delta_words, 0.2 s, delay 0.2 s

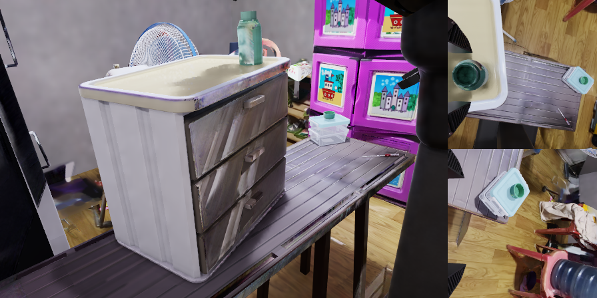R 557 256 1013, -65 60 46, 57 -1 82, 94. L 55 -30 721, 20 95 24, 77 0 -64, 61. Camera 457, -3 40 91, 100 7 0

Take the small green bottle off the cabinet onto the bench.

L left 3 down 13 near 1 tipaway 0 close 1
